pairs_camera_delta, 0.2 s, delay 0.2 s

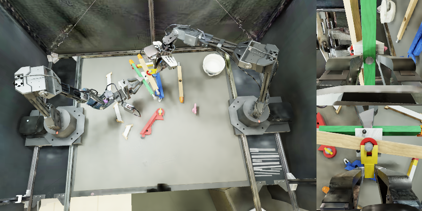R -8 -171 971, -42 56 72, -52 -79 32, 16. L -79 -120 971, 85 -48 23, -4 37 93, 20. Camera 1022, -1 -34 -94

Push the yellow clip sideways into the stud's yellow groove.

R: position x=-12 y=+6 z=-11 rotation rx=+0.2 ry=-0.1 rz=-0.5 grip=-16 | L: position x=+0 y=+0 z=+0 rotation rx=+0.0 ry=+0.0 rz=-0.1 grip=-20
